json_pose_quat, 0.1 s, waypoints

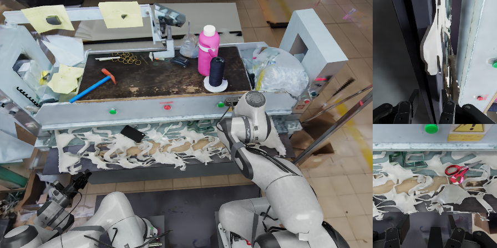R 403 -255 388, 26 0 -96, 0 -100 0, 60. L 365 590 23, 83 -55 -12, 10 -6 99, 38. Camera -133 4 1296, 53 -3 -84, -7 -100 -1
{"right": {"position": [0.403, -0.255, 0.388], "rotation": [0.000, 0.991, 0.001, 0.133], "gripper": 0.060}, "left": {"position": [0.365, 0.590, 0.023], "rotation": [0.586, 0.659, 0.354, 0.311], "gripper": 0.038}}

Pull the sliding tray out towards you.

{"right": {"position": [0.390, -0.256, 0.380], "rotation": [-0.001, 0.991, 0.002, 0.131]}, "left": {"position": [0.299, 0.586, 0.023], "rotation": [0.589, 0.664, 0.345, 0.306], "gripper": 0.000}}
